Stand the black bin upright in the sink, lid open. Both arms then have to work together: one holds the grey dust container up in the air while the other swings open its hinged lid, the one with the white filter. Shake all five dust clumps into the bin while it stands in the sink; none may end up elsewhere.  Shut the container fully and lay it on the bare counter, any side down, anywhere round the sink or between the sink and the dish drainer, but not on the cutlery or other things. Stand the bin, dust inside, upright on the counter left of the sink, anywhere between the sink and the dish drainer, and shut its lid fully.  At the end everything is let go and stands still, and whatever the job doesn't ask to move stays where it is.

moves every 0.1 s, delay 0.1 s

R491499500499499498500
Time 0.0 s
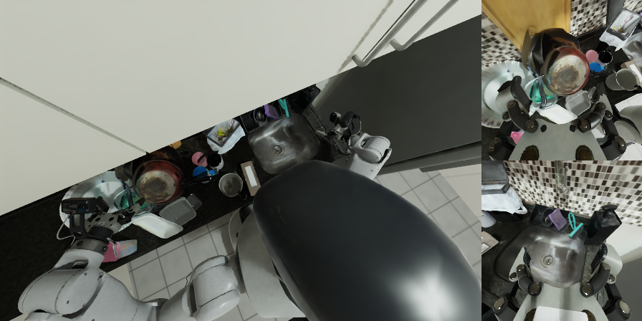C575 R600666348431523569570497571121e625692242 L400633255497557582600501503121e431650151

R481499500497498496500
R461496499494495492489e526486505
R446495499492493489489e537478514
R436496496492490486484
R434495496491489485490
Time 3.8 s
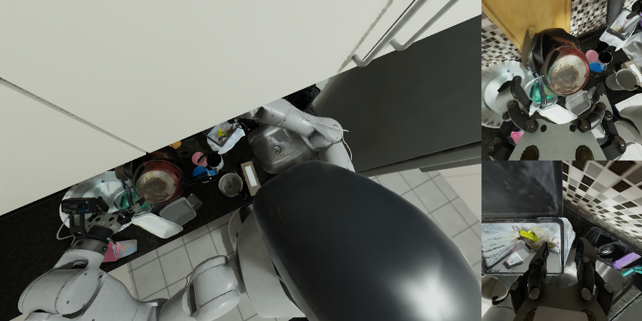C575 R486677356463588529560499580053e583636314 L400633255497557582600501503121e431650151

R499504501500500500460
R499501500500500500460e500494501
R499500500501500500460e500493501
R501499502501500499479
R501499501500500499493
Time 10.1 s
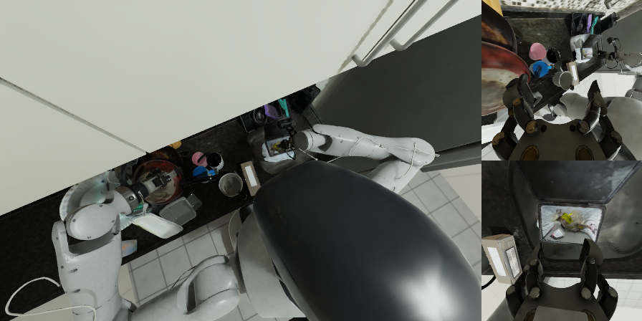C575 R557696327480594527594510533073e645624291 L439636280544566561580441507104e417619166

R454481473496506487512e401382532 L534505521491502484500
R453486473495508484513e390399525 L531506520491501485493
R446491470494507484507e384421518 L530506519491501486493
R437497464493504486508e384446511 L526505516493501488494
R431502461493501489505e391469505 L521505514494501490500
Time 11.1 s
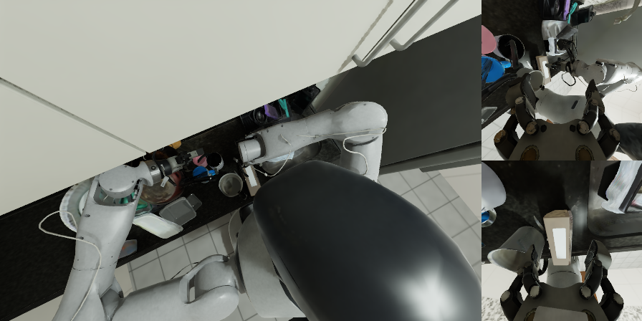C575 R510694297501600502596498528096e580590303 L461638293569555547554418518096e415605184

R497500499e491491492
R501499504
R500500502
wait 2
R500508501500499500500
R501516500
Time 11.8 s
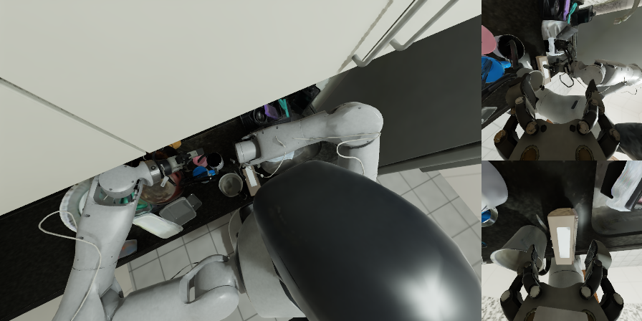C575 R509695296502600502596498528096e575589301 L461638293569555547554418518096e415605184

R502529499500498500500e484504498
R502538497500497500500e478506496
R505539498
R504536499
R502525499
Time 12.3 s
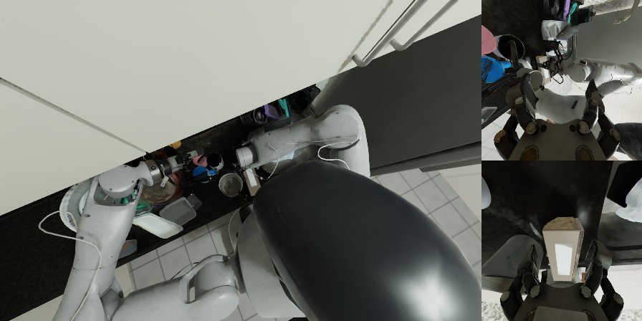C575 R509710296501600503595498531096e569592301 L461638293569555547554418518096e415605184

R501516499e485501493
R500507499500500500460e488495491
R502502501501499499460
R500500500500500500460
R500500500500500500460
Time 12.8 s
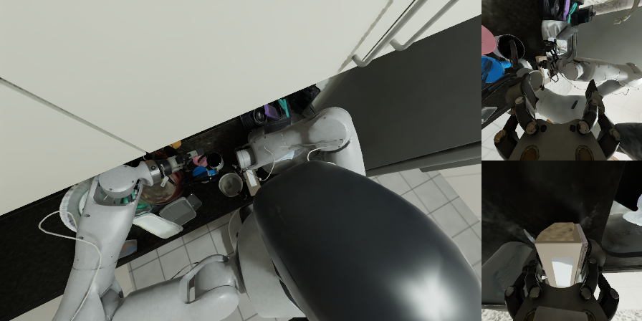C575 R509716296501600503595498531078e564594300 L461638293569555547554418518096e415605184

R500500500500500500460
R500500500500500500460
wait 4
R501495500
R502491501
R504480504
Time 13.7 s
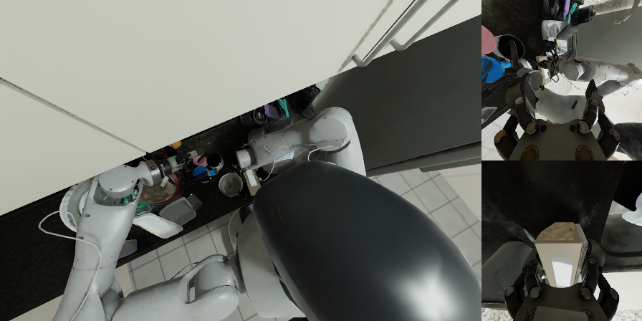C575 R510715296501600503595498532078e565593299 L461638293569555547554418518096e415605184

R504471507e508475487
R501463517502497501490e510471483
R501460526504494501490
R497461537506491502490 L506503503502499498500
R493462546507490503490 L512506506503498497500
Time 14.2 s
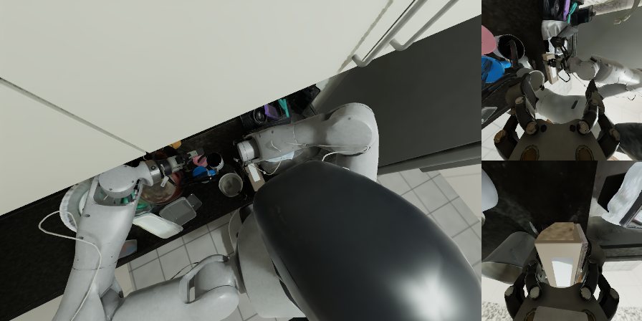C575 R511699303501600505592497539078e570583294 L461638294569554548553417517096e415605184

R490462548507489503490 L526512510505497494500
R490461547507489502490 L536516515507496491500
R487458543507490502490 L544522515508496489500
R484456538507489503490 L547525518508495488500
R481454532507489503490 L549527517508495488500
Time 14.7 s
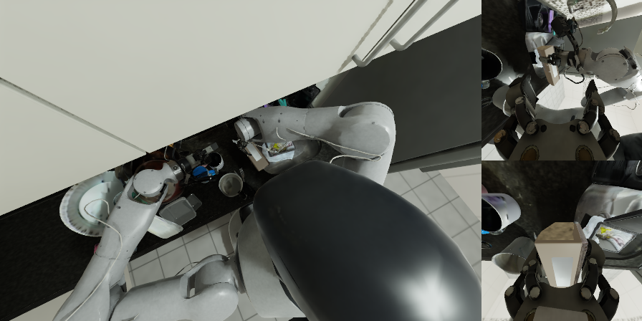C575 R505680324495599515582495557078e573577290 L477643303570536561540409508096e414607188

R480452528507490502490 L550527517508495488500
R480456523506491502490e499499499 L547527515507496489500
R482461520505493502490e500502502 L543525514506497491500
R486473513502495502490 L531518510504498494500
R491482510502497501490 L521513505502499496500
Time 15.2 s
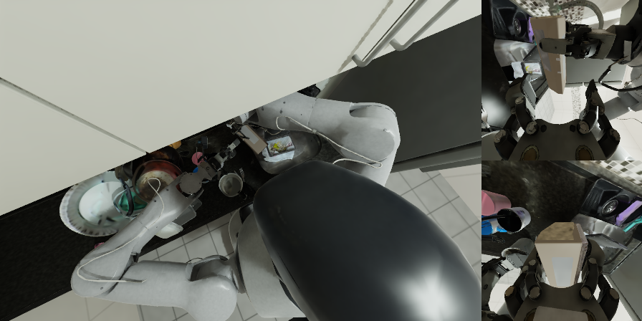C575 R497659336489597523571492570078e572575287 L499654313569511572521402495096e414611207

R496492504 L509506503
R498497501 L504503500e502498506
hold
hold
hold
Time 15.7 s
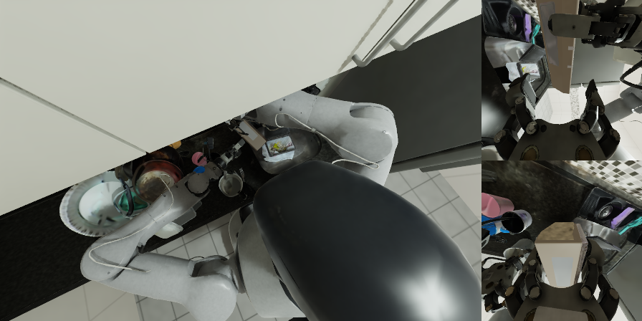C575 R495656337488596524570491571078e571576287 L503656314568508572518402494096e416613214

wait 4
L504501504
L508501509
L516502515
L521502521
L522502520e517494532
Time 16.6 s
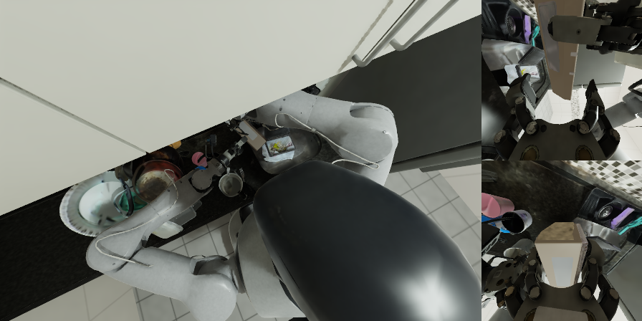C575 R495656337488596524570491571078e571576287 L507657319568509573519402494096e418612219

L519502519e517493529
L513503513
L508501508
L504500503500500499460
L502499501500500499460
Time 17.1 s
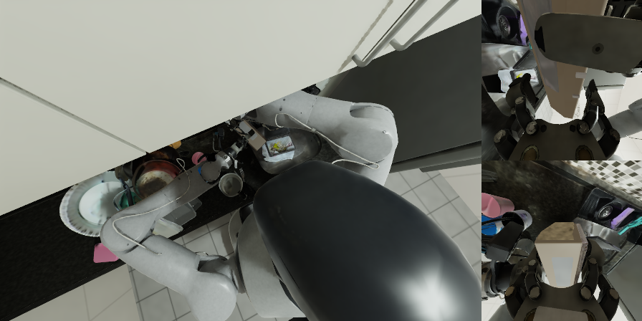C575 R495656337488596524570491571078e571576287 L513657326568509573519402494089e424611230

L501500500500500500460e504493504
L501499500500500500460e504492504
L500500500500500500460
L501500500500500500460
L501500500500500500460
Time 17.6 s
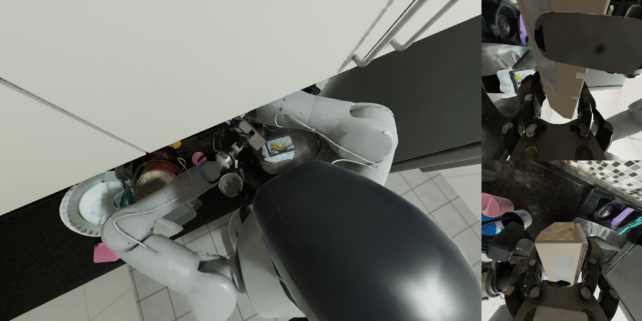C575 R495656338488596524570491571078e571576287 L514658326568508573518402494063e425610231

R500500500500500501525 L500499500
R500500500500500501525 L500499499
R501500499500500500521 L501499499
R501501499500500500505
R501494498
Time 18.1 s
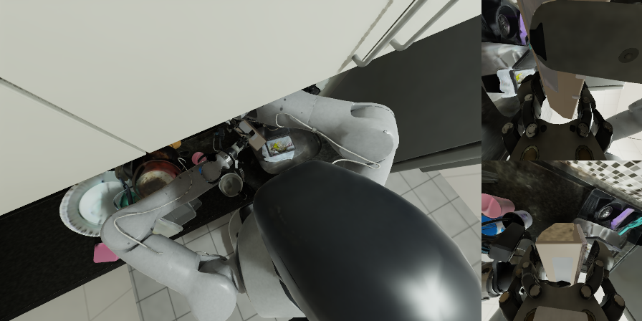C575 R495655337487596524570491571101e572575287 L514658326568509573518402494063e425609231

R502486497
R504475495
R506467495
R516473498505500505488
R526483501509499508488
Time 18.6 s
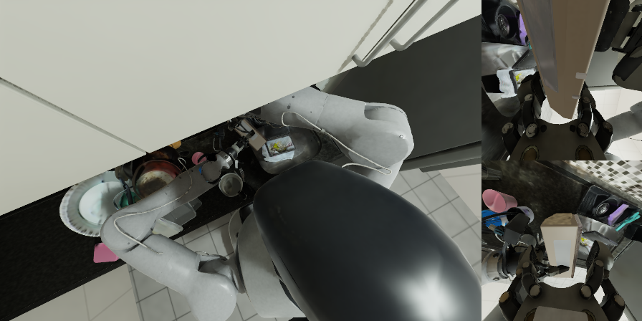C575 R497646335486596526570491571099e576572284 L514657326568508573518402494063e425609231

R537493500509499509478e561489497
R539496502509499510484e566496499
R538501490506499508480
R538504481504500505487
R536507471502500503484
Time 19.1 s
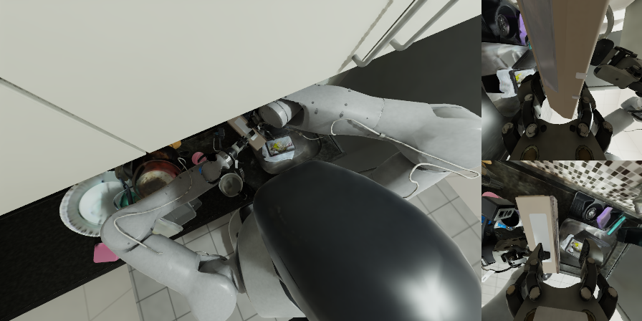C575 R514643334472588539570491571069e603567280 L514657326568508573518402494063e425609231

R535508466500500501490
R532510464500499500489e542510490
R529510466500500501493e541514493
R521514468
R515516473
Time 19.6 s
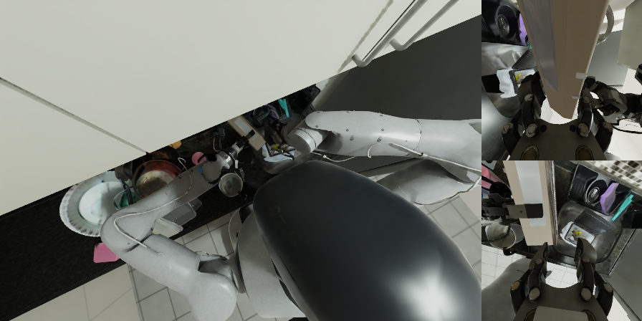C575 R531649318471587540571491570051e622570275 L514657326568508573518402494063e425609231

R507522485
R501525496
R498526502
R497524504
R497517504
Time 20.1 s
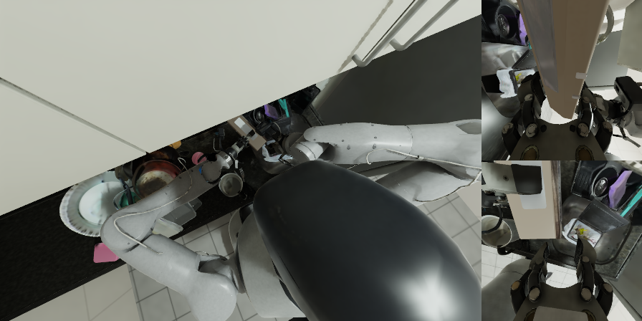C575 R532659314470587540571492570051e625573277 L514657326568508573518402494063e425609231

R498511503
R499505503
R500502502
hold
hold
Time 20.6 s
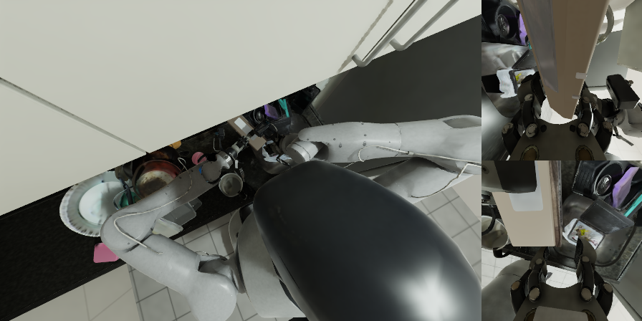C575 R532662315471587539571492570051e622573280 L514657326568508573518402494063e425609231

R501500503
R500499506
R499498508
R499498508
R500499507
R500499507
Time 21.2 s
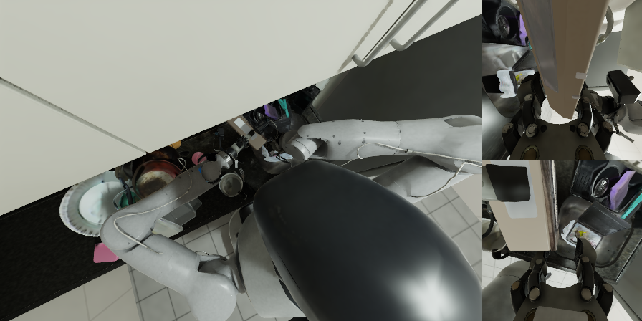C575 R531662318471587539570492570051e622573281 L513657326568508573518402494063e425609231

R501499506
R501498506 L502501499
R503498507 L502501499
R505497509
R506496510
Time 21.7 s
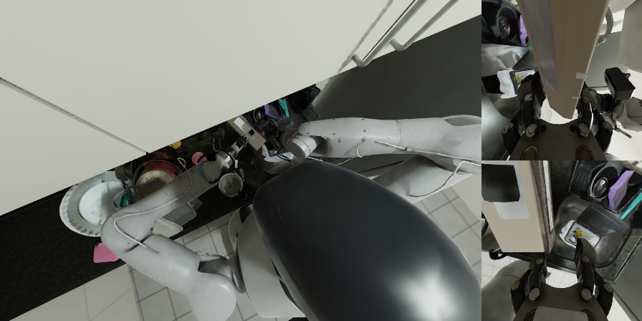C575 R533662319471588539570492571051e622573281 L513657327568508573518402494063e425609231

R506496510
R503496508
R501497508
R502498507
R503498507
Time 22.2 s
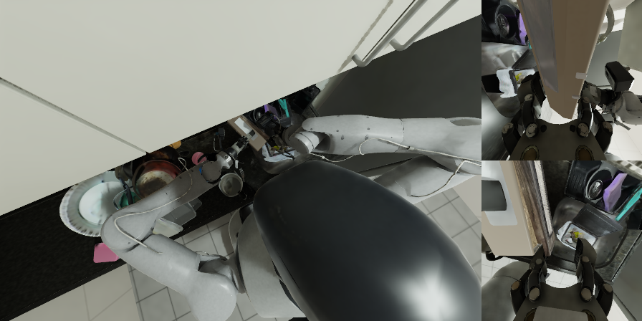C575 R535662323471587540570491571051e624574280 L514658326568508573518402494063e425609231

R502498507
R501498508
R501498508
R501499505
R499499503
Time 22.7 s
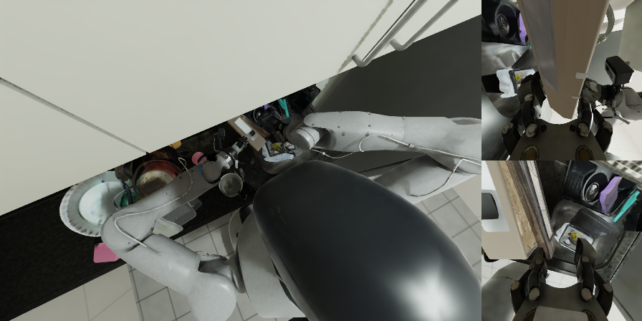C575 R536661327471587540571491570051e624574280 L514658326568508573518402494063e425609231

R498499502
R497499503
R500500500
R500500500
hold
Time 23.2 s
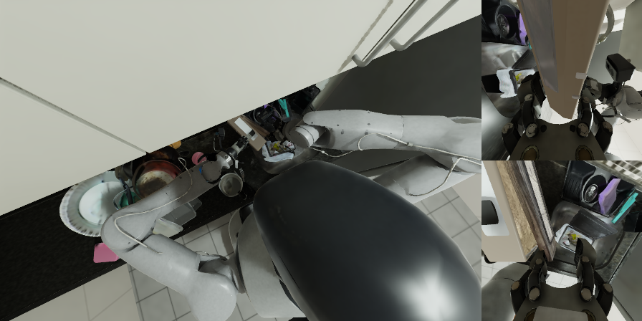C575 R535660328471587540571492570051e624575280 L514658326568508573518402494063e425609231

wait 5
R504500500 L500500498
R508500501501501500500 L500500496501501500490
R517499504501504501500 L503500489501504501490
R524498507501505501500 L505501484501506501490
R527496511501507501500 L506501481501507501490
R527495513501508502500 L506501479501507501490e498493494
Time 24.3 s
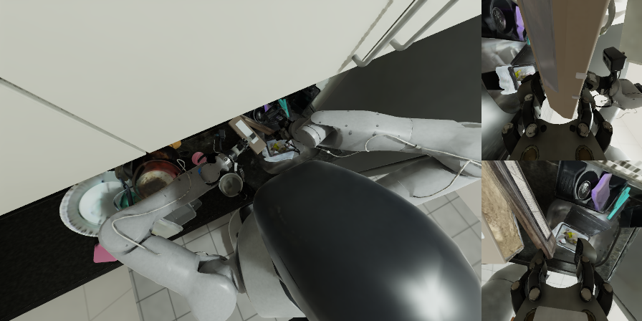C575 R542660330473586542574491566051e629576278 L515658322572508569519402492063e424609229

R524494514501508502500e521513494 L506501478501508502490e498493494
R522493514501508502500e518513496 L506501477501508502490
R517491515501508503500 L505501478501507501490
R515490517501508502500 L506501478501508501490
R512490516501507502500 L506501478501508502490
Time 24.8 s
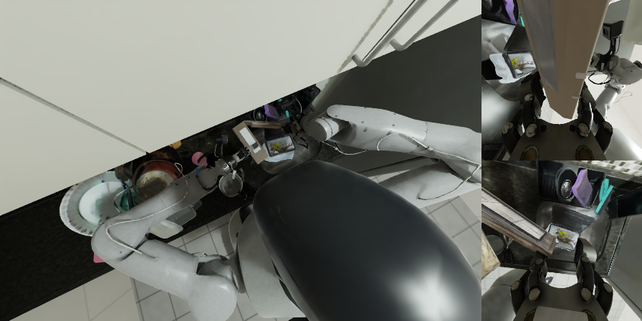C575 R554656339477585548584492554051e637580275 L518658310581509558520403486063e422607226

R509490515502507502500 L506501478501508502490
R506492511501506502500 L505501483500506501490
R503494508501504501500 L504500488500504500490
R507497503 L504501494502502501490
R510500499 L504501499504501502490
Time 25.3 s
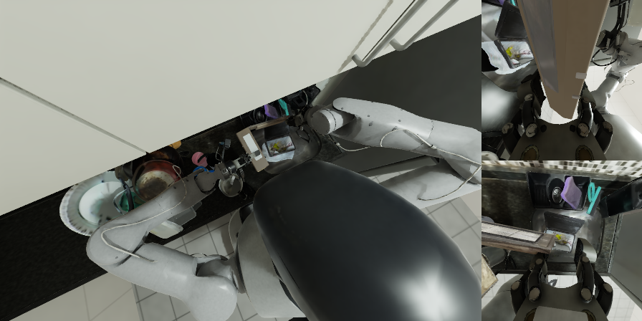C575 R557653343479584551588493547051e639581274 L520658304585510551521404483063e421606224

R519503496 L506502503507501503490
R526506494499500501500 L506503506509502504490
R533511496498501504500e533530482 L508504508513502505490
R537516499498501506500e535536479 L510505511516501507490
R535524504496501510500 L512506512517502508490
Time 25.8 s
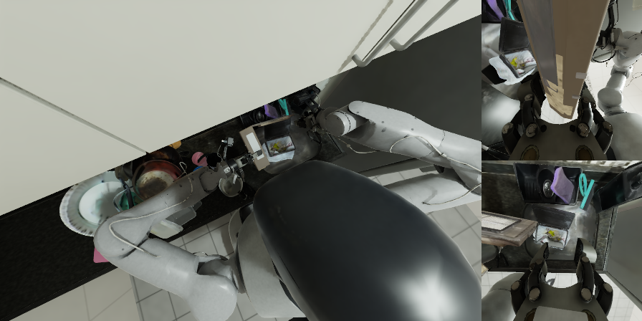C575 R572658343477584550588496547051e649589266 L523660307585507551530412463063e424608229

R535528510495501511500 L513505513519502508490
R537531515495502512500 L512506513519502508490
R538532517495503512500 L512507512519502508490
R538534519495503512500 L512506514519501508490
R538534520495502511500 L513506514519502508490e517502520
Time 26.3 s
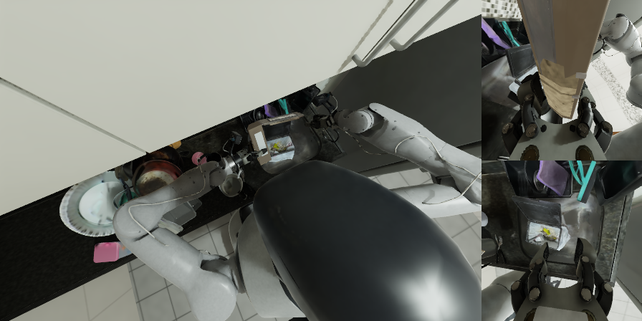C575 R590673350460581543587518546051e657600261 L528663314586503551541437434063e430612238

R538535521494502510500e500510514 L513506513519502508490e519500520
R536535523495502510500e499514520 L511508513519502509490
R533533520495502509500 L511508513519502509490
R528530518495502508500 L511507514519501509490
R519521513497502506500 L512506513518501508490e521501517
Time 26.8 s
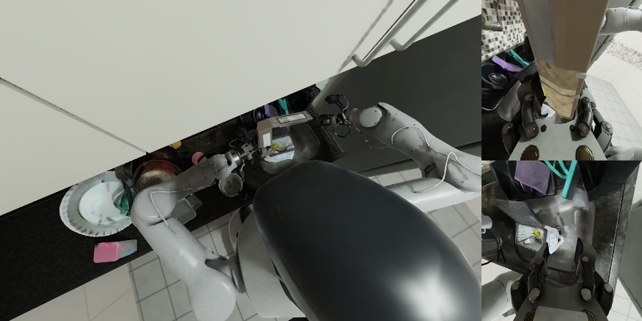C575 R606687360448577537583535544051e658607267 L533665321587499549546468417063e437614246

R511515509498502504500 L512505512517501507490e523499517
R504507504 L510506509514502507490
R500503501 L507504508511502505490
L504504506508500504490
L503503503505500503490e512495507
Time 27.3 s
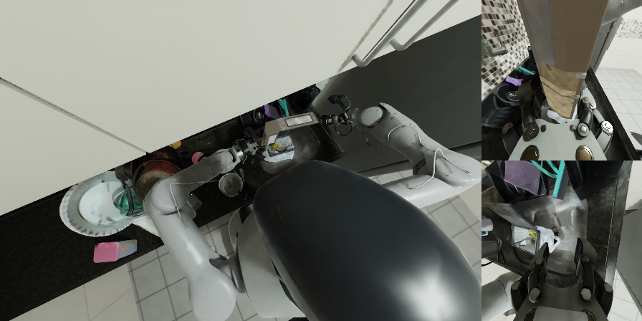C575 R610692363445576536582539541051e658613270 L538667326588497547546497411063e445615252

L503502501e510494505
L502501501
hold
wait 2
L502503501500500501490
L503507501499500503490
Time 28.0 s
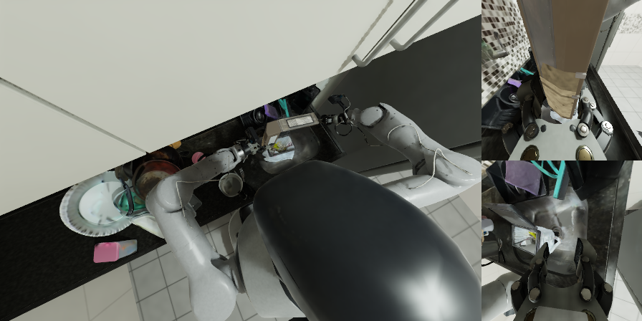C575 R610692363445575536582540541051e658613270 L539668327589498546546500411063e448614254

L506515502498500507490
L508520503498500509490
L510522502497500510490e518492508
L509524502497500510490e520492508
L509524502497501510490
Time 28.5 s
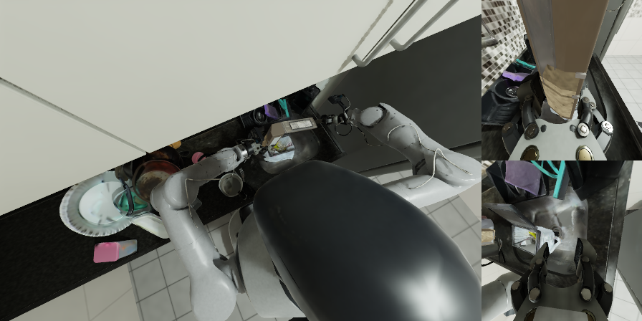C575 R610692363445575536582540541051e658613270 L542677328588511546546502411063e453612256

L507523503497500510490
L507520503497500510490
L507518502497500510490
L507512502497500510490
L507508502497500511490
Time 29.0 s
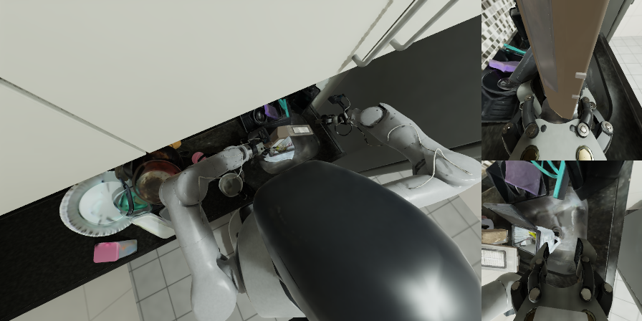C575 R610692363445575536582540541051e658613270 L546688329584530545545504411063e460610259

L508504503497500511490
L511501502497501511490
L513499503496501513490
L513497504496500514490
L514496505497501513490
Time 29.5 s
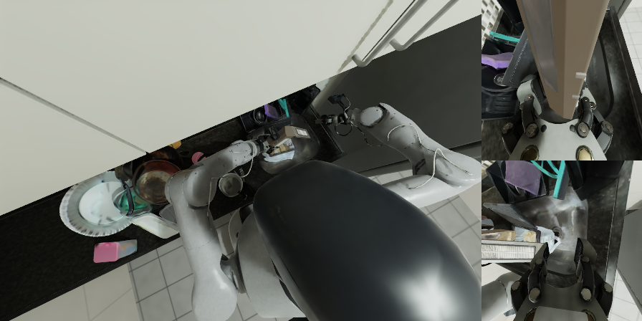C575 R610692363445575536582540541051e658613270 L550691331575552542544508411063e468603259

L514497504496501513490e514494500
L511498504497500510490e507499501
L510496503499500505490
L504490501
L502481500
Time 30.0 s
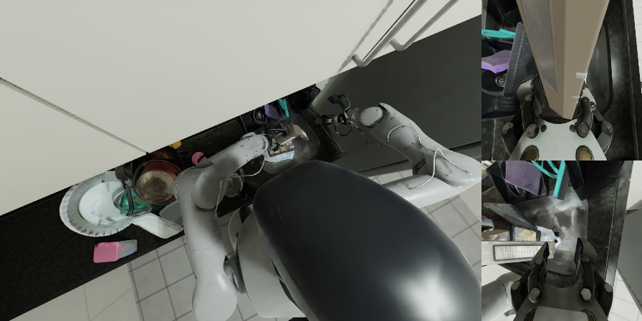C575 R610692363445575536582540541051e658613270 L555690332564566538542510410063e474599259

L500494501e490504500
L500513500e490517505
L500505499
L501487499
L501494501
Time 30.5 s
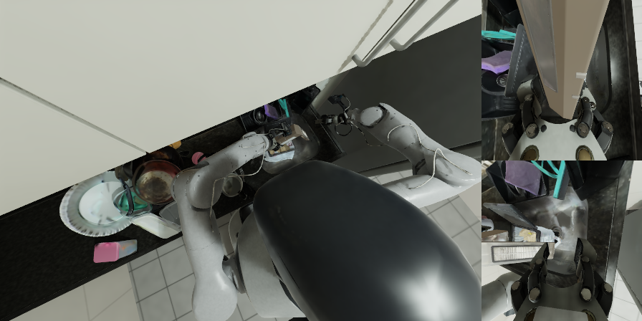C575 R610692363445575536582540541051e658613270 L555687332564567538542511410063e471600259

L500512500
L500500499e491507501
L500478499e487495496
L502467502
L501472500
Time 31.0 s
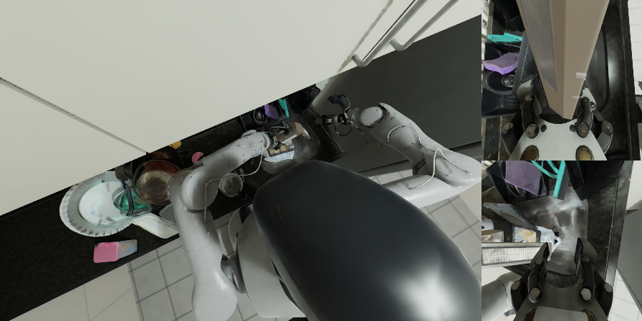C575 R610692363445575536582540541051e658613270 L555683332564567538542511410063e469599258

L500485500
L500494500
hold
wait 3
R499500493
R497501486500499501500
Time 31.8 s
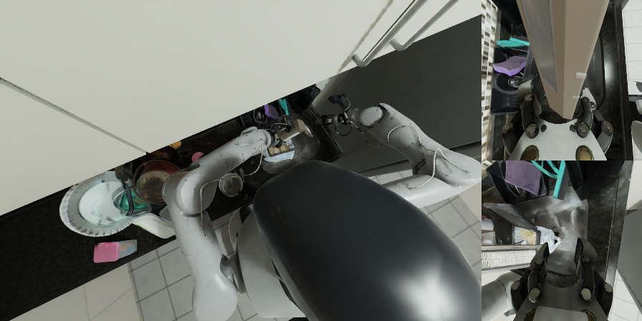C575 R610692362445575536582540541051e658612270 L555678332564567538542511410063e468596257

R494501474499499501500
R490502467499500501500
R476503468499500503500
R464503473498500504500e494482498
R455503477498500506500e493488505
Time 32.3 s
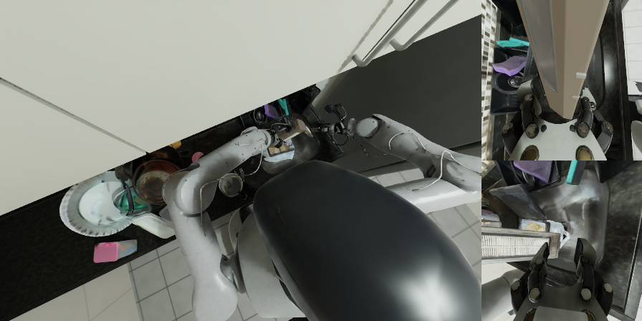C575 R601693350441573535580545541051e658605265 L555678332564567538542511410063e468596257

R452505478497499505500
R450506478497499506500
R447504480498499507500 Le496505501
R459504485498499503500e497504512 L497499498498497500490e494501499
R470503490499500499500e495500512 L494498495496494501490
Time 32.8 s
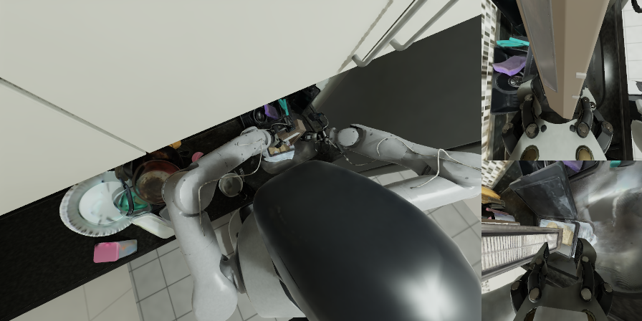C575 R578695340434568533575554538051e657605268 L555678332564567538543510410063e467596256

R488506495501501492500 L488496489493488503490
R497505499502501489500 L483493485490483504490
R502503503502501488500 L480492481489481505490
R502502503502501488500 L480491481489480505490
R502503503502502488500 L480491479488480505490
